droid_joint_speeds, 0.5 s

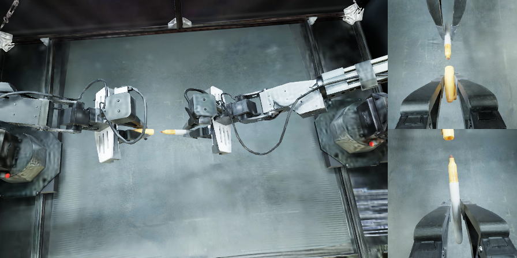R joints 0 -3 33 -4 6 5, -1 6 176, 0 79 -61, 100 1 1, 10. L joints -5 -24 39 12 31 -16, -8 104 224, 4 -70 -72, -100 -5 -1, 12. Camera -235 3 863, 33 -2 -94, -9 -100 -1

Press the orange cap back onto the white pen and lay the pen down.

[0.00, 0.00, 0.00, 0.00, 0.00, 0.00, 1.00, 0.01, 0.07, -0.03, 0.02, -0.04, -0.02, 1.00]
